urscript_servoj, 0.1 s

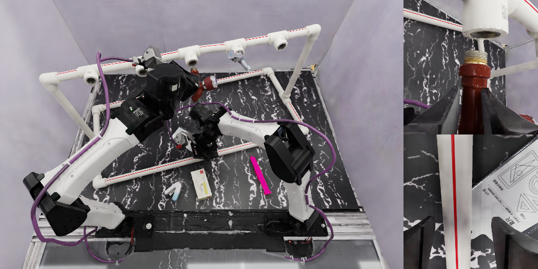R joints 46 119 89 -48 -21 -57, 273 17 33, -11 38 -92, 97 26 -1, 51. L joints -43 82 86 -22 -31 -57, 361 55 365, 95 -19 -25, 6 -68 73, 20. Camera -121 22 852, 51 1 -86, 0 -100 -1
servoj([0.8032, 2.0686, 1.5521, -0.8402, -0.3604, -0.9913]) # right
rq_move(114) # right
servoj([-0.7591, 1.4255, 1.5066, -0.3904, -0.5414, -1.0029]) # left
rq_move(199) # left

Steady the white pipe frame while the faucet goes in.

servoj([0.8152, 2.0712, 1.5245, -0.8228, -0.3305, -0.9850]) # right
rq_move(110) # right
servoj([-0.7599, 1.4179, 1.5038, -0.3549, -0.5404, -1.0089]) # left
rq_move(255) # left
